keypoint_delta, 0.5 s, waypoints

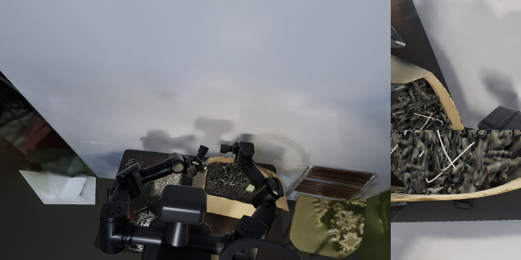R 310 1237 604, 1 100 4, 15 -4 99, 12. L 81 1172 556, 32 78 53, 86 -1 -51, 47. Camera 1357, 2 82 57, 100 -3 0

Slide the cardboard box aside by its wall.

R491504436499500499497501491 L356607588490515490476514488
